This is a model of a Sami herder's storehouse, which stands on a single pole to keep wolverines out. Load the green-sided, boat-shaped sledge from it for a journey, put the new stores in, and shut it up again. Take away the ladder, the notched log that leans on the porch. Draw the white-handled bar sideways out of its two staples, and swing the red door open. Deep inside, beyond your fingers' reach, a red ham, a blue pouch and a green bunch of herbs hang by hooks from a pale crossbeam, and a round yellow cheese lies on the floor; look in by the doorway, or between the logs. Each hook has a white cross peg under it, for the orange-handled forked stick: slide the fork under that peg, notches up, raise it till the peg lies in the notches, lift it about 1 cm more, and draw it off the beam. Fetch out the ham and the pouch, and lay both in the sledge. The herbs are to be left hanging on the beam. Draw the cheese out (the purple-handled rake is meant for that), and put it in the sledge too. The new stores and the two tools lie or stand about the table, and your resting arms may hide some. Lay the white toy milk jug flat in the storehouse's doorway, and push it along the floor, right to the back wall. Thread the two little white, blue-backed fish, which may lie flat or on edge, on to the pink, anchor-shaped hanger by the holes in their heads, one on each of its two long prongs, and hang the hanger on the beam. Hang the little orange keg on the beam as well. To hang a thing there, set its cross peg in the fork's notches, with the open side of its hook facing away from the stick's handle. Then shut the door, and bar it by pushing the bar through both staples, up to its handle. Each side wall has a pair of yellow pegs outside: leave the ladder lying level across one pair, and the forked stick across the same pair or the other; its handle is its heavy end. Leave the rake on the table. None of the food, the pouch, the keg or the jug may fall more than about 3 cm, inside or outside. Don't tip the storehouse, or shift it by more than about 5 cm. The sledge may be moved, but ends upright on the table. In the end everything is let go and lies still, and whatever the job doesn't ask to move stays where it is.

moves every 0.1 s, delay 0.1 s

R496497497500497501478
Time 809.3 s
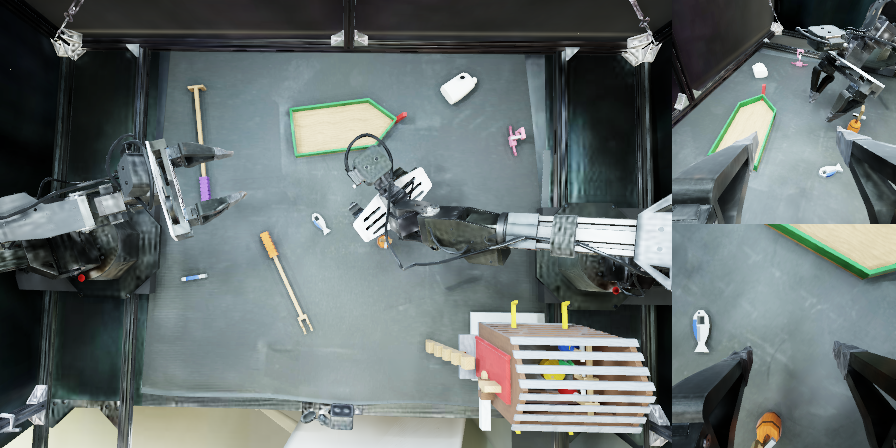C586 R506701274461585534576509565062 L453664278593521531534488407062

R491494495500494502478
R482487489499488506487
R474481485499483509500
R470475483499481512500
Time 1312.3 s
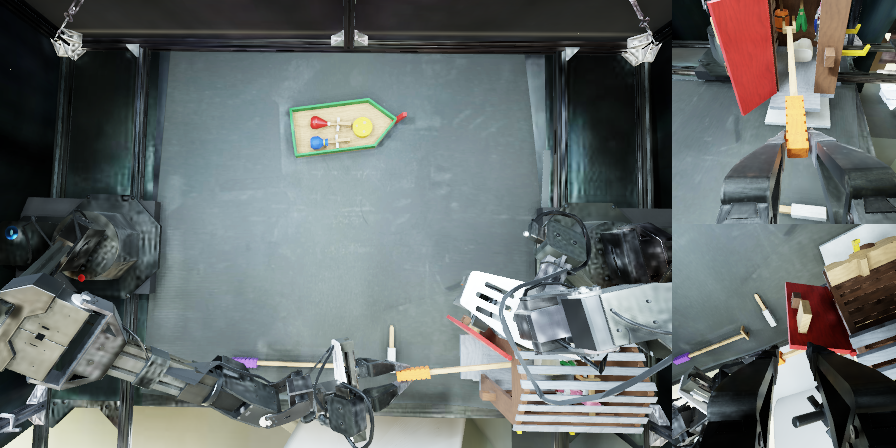C586 R544649222491599491589504454020 L519677198596523513514500401016

R507505495501510498500 L470494496
R505505497501506498500 L474495498500502499490
R504504498501503498500 L477496500
R502504498 L479496499500502499490
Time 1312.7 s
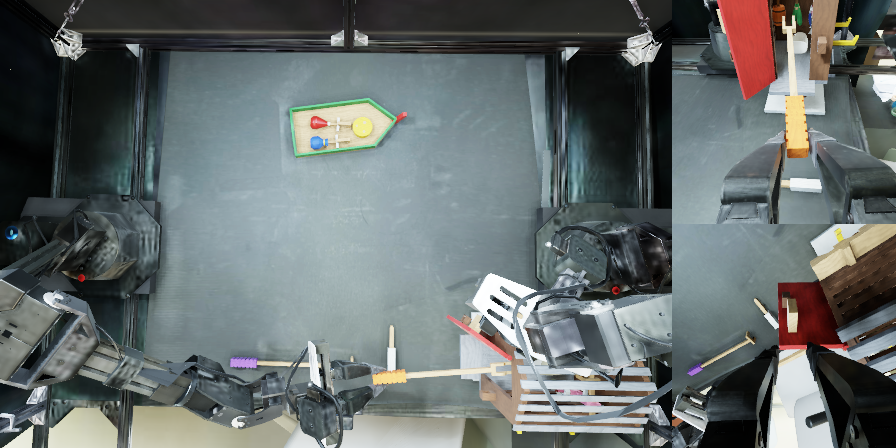C586 R545650221491599492583503444020 L511677198597523512512500401016

R502504498501501499500 L482496498
R501504498 L485497498
R501504499501502498500 L486497498500502499490
R502504499 L486497498
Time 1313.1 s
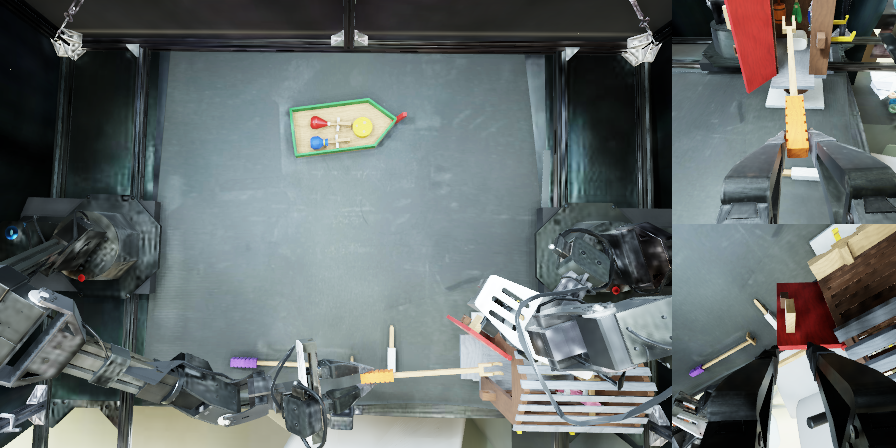C586 R546650220491599492582503443020 L506677198597523511511500401016

R502504499 L487496499
R501504499 L490498499
R500504500 L493500499
R500504500 L495499500
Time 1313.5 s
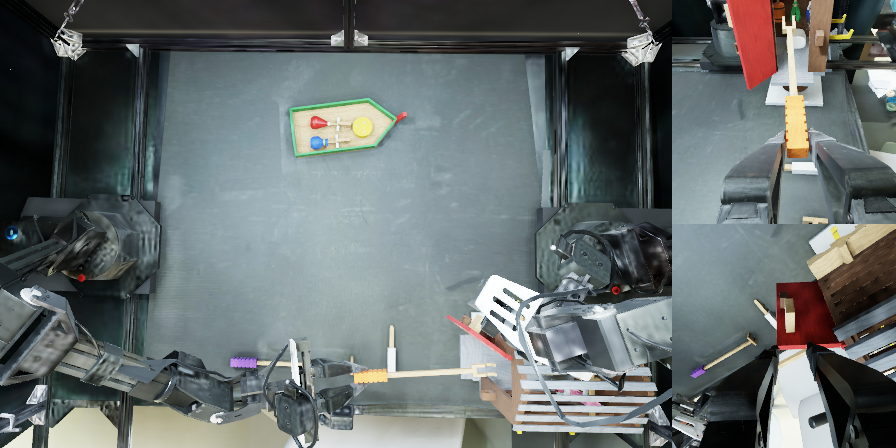C586 R546650220491599493581503442020 L504677198597523510510500401016

R500504500 L495500499
R500504500 L496499500
R500504500 L495500500
R500504500 L495499500
R500504500 L496499499
R500503500 L496499499
R500503500 L496499499
R500503499 L496499499
R500503500 L496499499
R500503500 L496499499
R500503500 L496499499
R500503500 L496499499
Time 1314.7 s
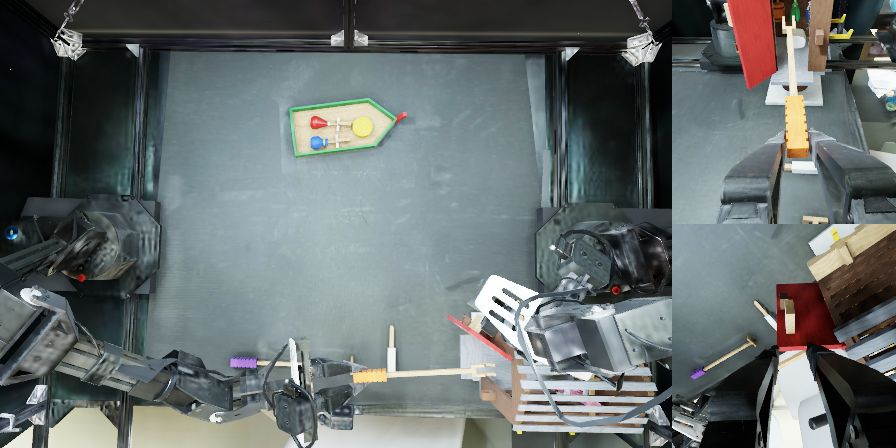C586 R546650220492599493581503442020 L503677198597522510510500401016

R500502500 L497499499
R500502500 L497499499
R500503499 L498499499
R500502499 L498499500
L498498499
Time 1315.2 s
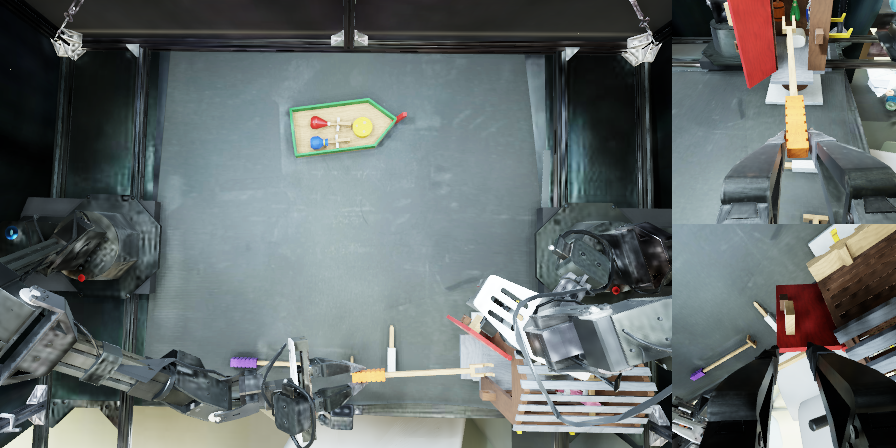C586 R546650220492599493581502442020 L503677198597522510510500401016

L498498499
L498498499
L498499499
L498499499
L498499499
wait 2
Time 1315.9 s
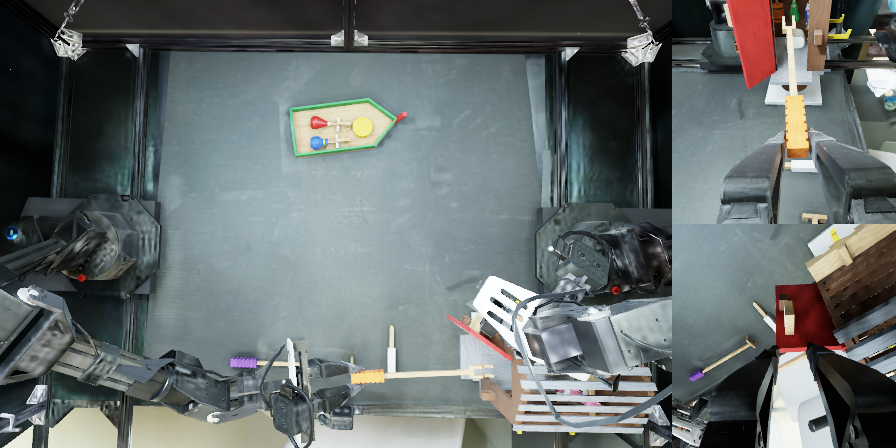C586 R546651220493600493581502442020 L503677198597522509510500400016

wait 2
R500503500 L495500499
R500505500 L490501499
R499511499 L479502497500500501490
R499515498 L470503495
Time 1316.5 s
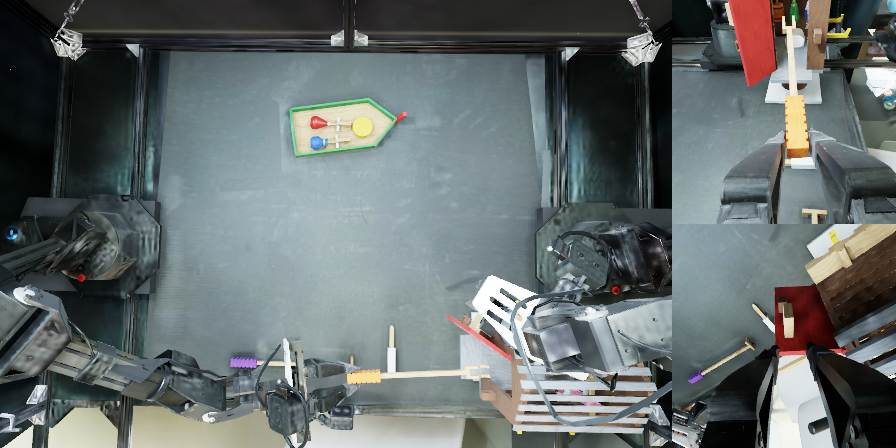C586 R546652220493600493581502442020 L500677198597522509510500400016

R499518498 L471501487501502501490
R499519498 L475497480501504501490
R498517499 L482494476500505502490
R498514499 L488494477501505502490
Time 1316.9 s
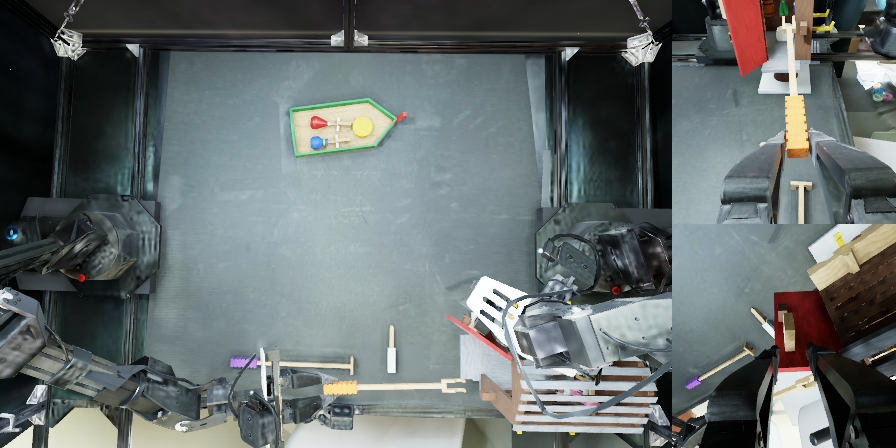C586 R546657220493600493581502442020 L492676194597523507507500400016

R499511499 L492495479501505502490
R500506500 L497495485500503501490
R500505500 L498494486499503500490
R499504500 L499494487
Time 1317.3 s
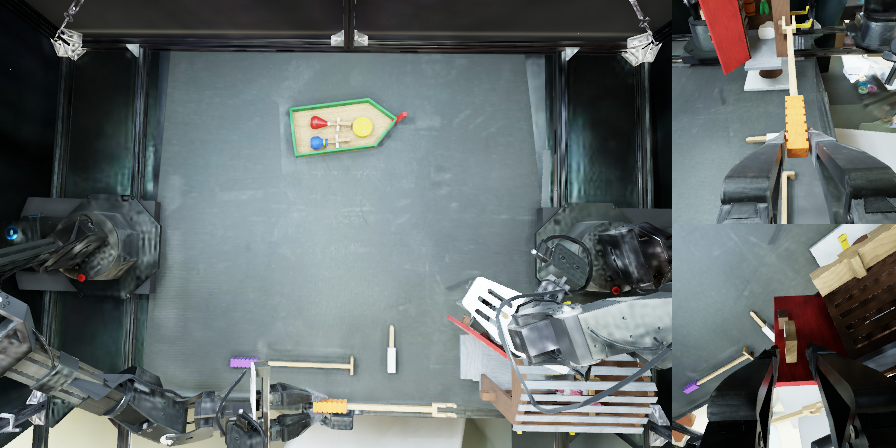C586 R546661219493600493581502442020 L488674187597525502502501400016

R499504499 L499494487500502501490
R499504500 L499495487
R499504500 L499495489500502501490
R499503500 L500496491
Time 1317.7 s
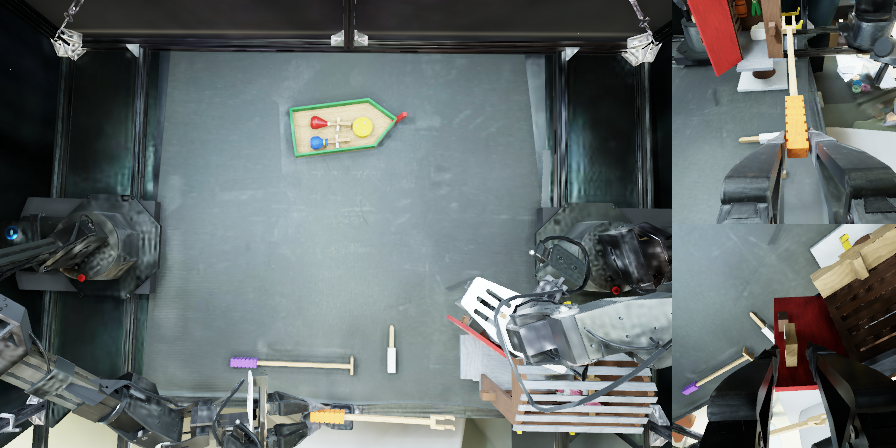C586 R546662219493600493581502442020 L487673184597525500500501400016

R499505500 L500496491500502500490
R500507500 L500495490499502500490
R499507500 L500496490
R499504499 L501496493
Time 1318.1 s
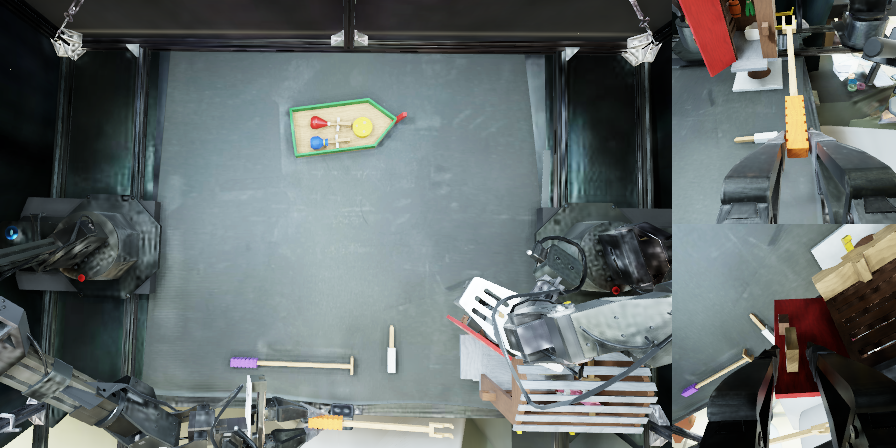C586 R546664219493600493581502442020 L486672181597526498498501400016

L501498495
L502498497
L502498497
L502497497
L502497497
L502498497
L502498497
L502498497
L502498497
L502498497
L502499497
L502499497
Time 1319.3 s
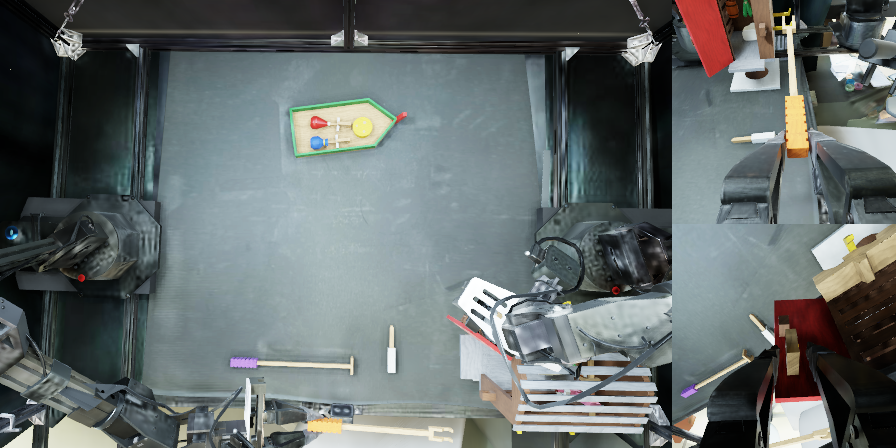C586 R546665219493600493581502442020 L486672181597526498498500400016

L501499498
hold
hold
hold
R501500501500500500487
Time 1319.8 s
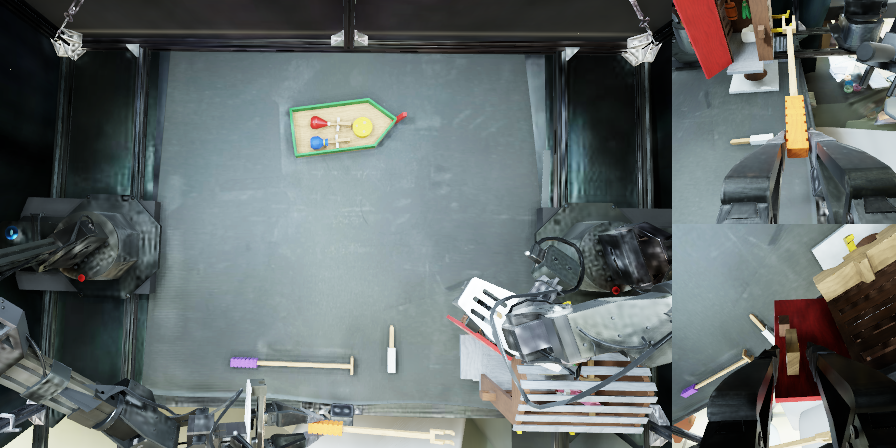C586 R546665219493600493581502442020 L486671180597526498497500400016

R501500501500500500487
R500500501500500500494
R500499500
hold
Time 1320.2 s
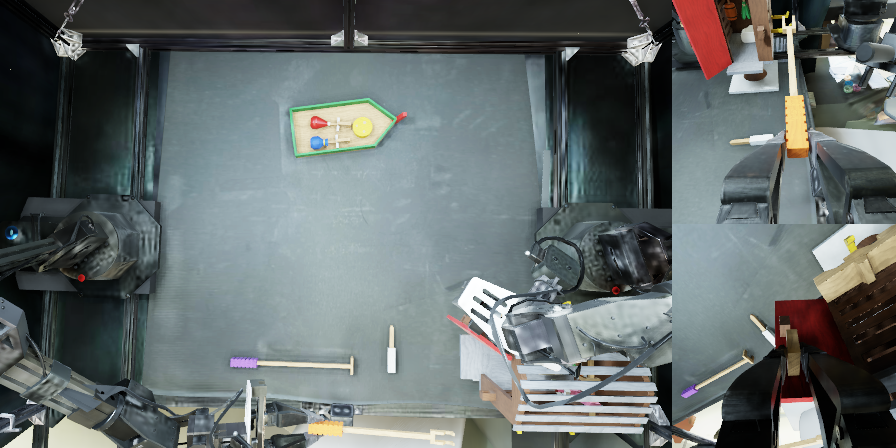C586 R546665219493600494581502442009 L486671180597526497497500400016

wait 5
R499499499499497500500
R498499498499495500500
R496499497499490501500
R494499495499486501500
R493499494499482501500
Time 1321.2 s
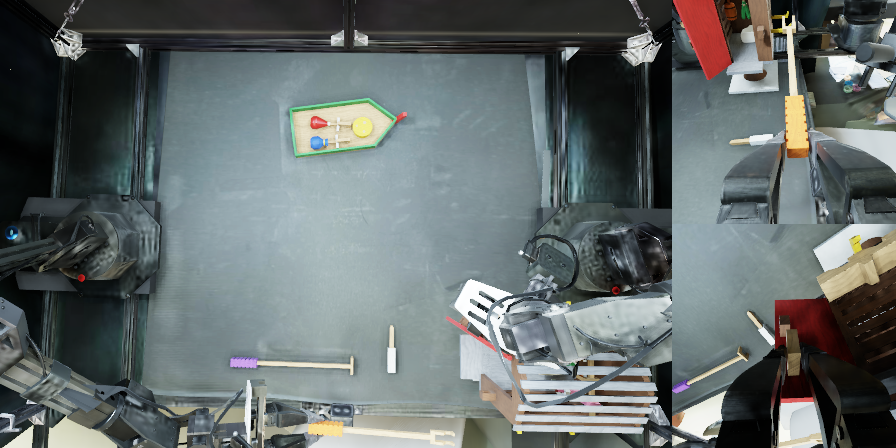C586 R545665219493599493584502447009 L486671180597526497497500400016

R493499493498480501500
R493499492498479501500
R493499491498478501500
R494499490498478500500
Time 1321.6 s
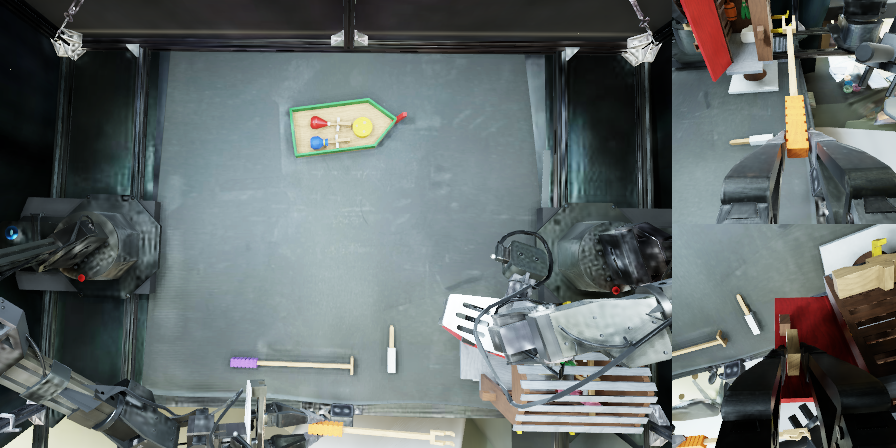C586 R543665216494599488596502472009 L486671180597526497497500400016

R495499490498478500500
R495499490498478500500
R496499489498478500500
R497499489498477500500
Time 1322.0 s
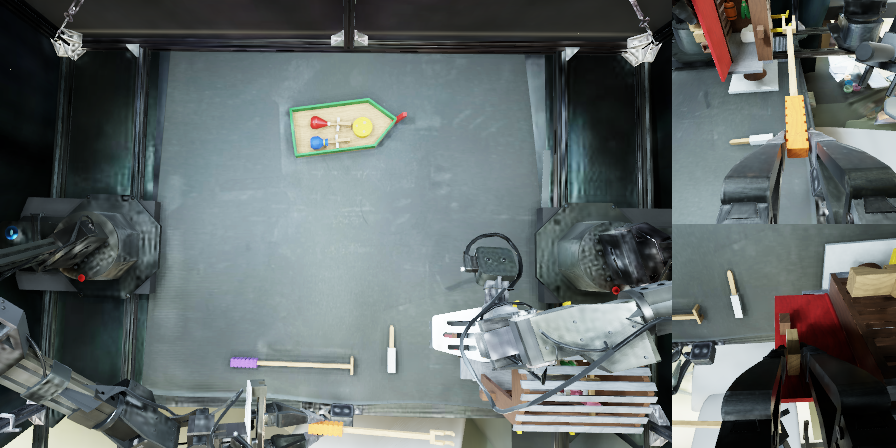C586 R542665213497599485600502495009 L486671180597526497497500400016

R498499489498477500500
R499499489498477499500
R500499488498477499500
R500498488498477499500
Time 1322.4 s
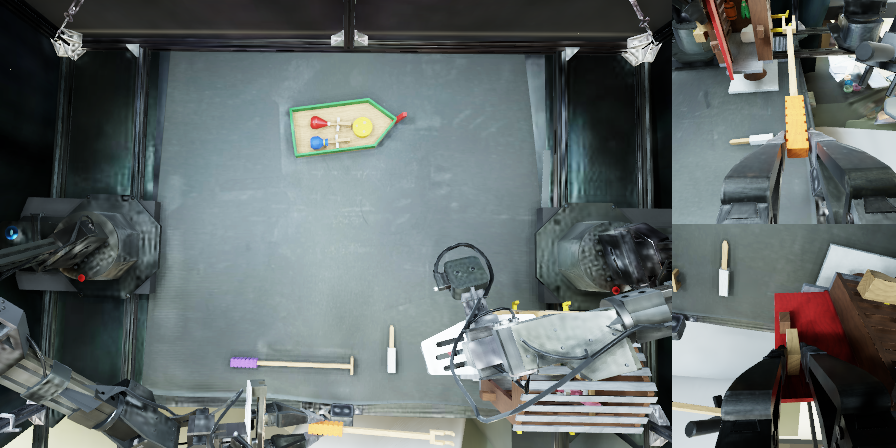C586 R541665209503598481596502527009 L486671180597526497497500400016

R501499488499477499500
R502499489499477499500
R502499489498477499500
R504499489498477499500
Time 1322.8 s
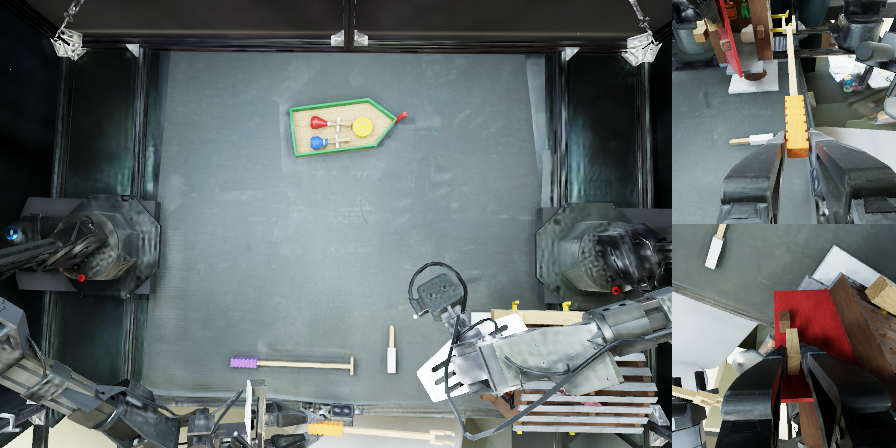C586 R542665205510598481585502553009 L486671180597526497497500400016

R504499490499477499500
R505499490499477499500
R506499490499477499500
R506498491499477499500
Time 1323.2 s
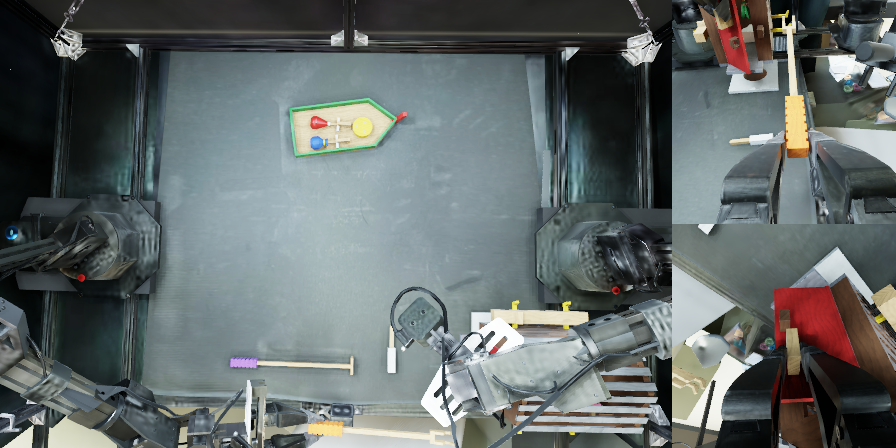C586 R544665202517597482567502574009 L486671180597526497497500400016

R507498491499477499500
R507499492500477498500
R508498493500477498500
R509498493500477498500
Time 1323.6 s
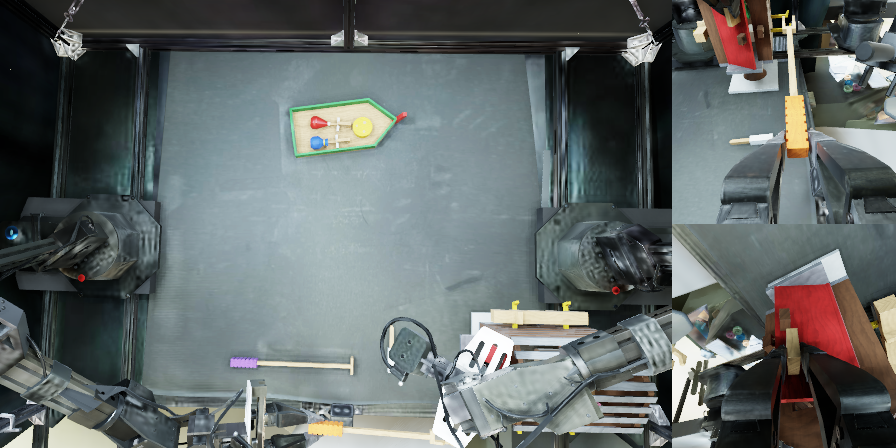C586 R546665199523596486547502588009 L486671180597526497497500400016

R509499494500479499500
R506498496500485500500
R506499497500486499500
R506498497500485499500
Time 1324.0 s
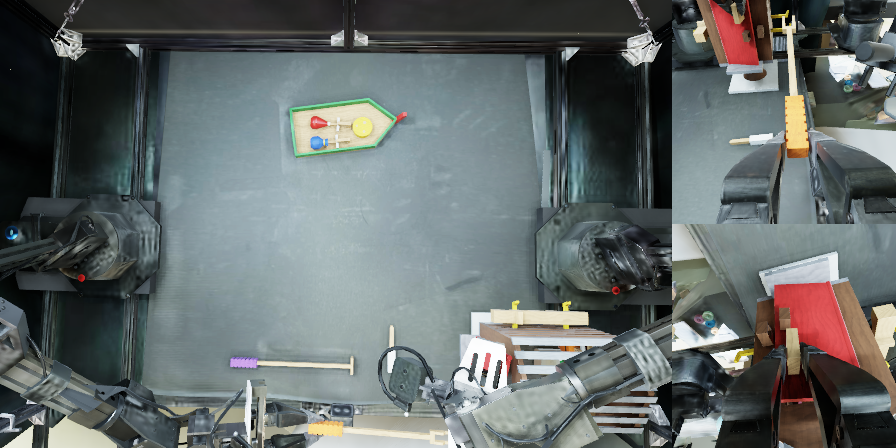C586 R549665198528596492522502597009 L486671180597526497497500400016

R505498498500488499500
R506498498500487500500
R506498498500486499500
R505498498500489500500
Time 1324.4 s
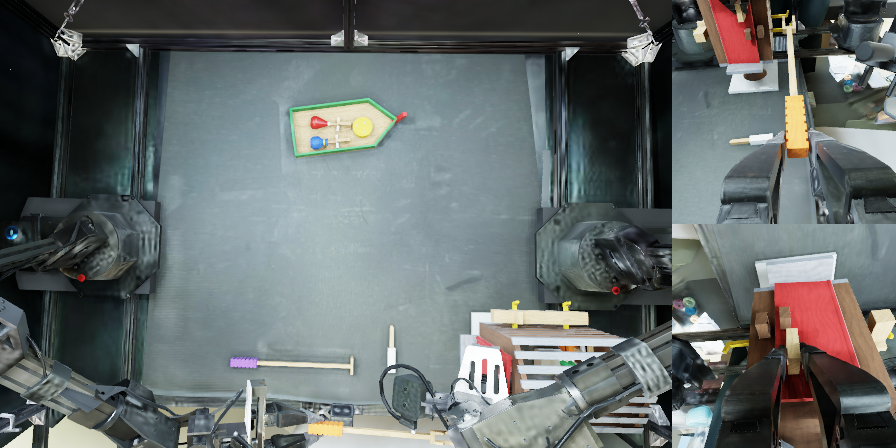C586 R551665197530595495509502600009 L486671180597526497497500400016

R502498499500495500500
R501498500
hold
hold
R500498500
R500498500
R501498500
hold
R500498500
hold
R500498500
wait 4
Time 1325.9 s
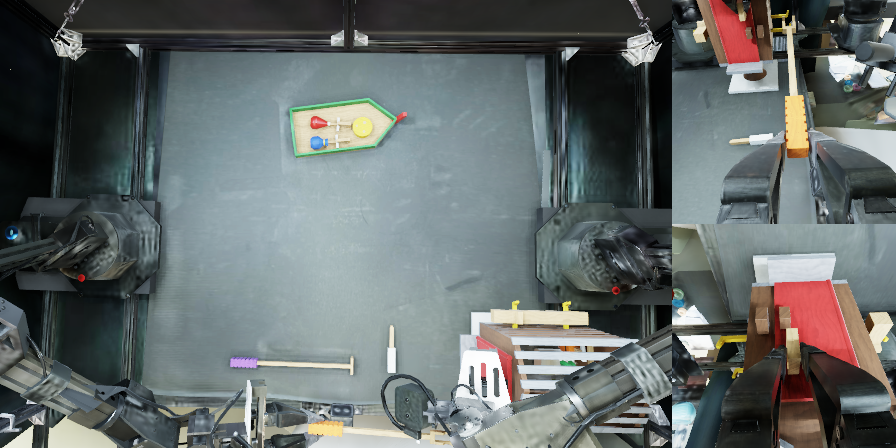C586 R552665197531595498500502600009 L486671180597526497497500400016

R501499500500499500510
R501498500500499501510
R500499499500500500507
hold
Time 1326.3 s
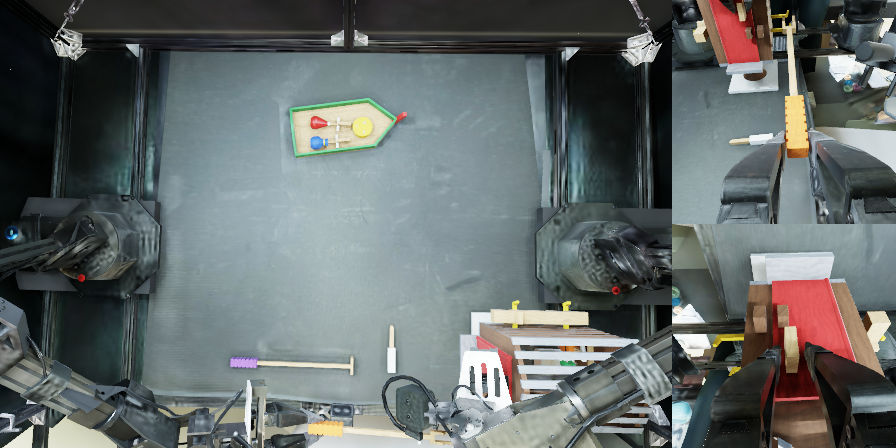C586 R552664197532595499499502600017 L486671180597526497497500400016

R499499499
R499499499
R499500498
R498499498
R498496498
R496493498
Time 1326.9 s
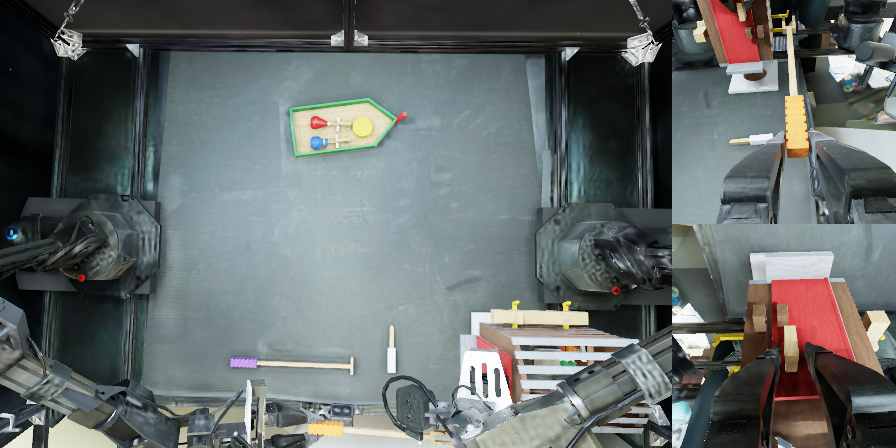C586 R552664197532595499499501600018 L486671180597526497497500400016

R493485498
R491479499
R483473504
R478469507
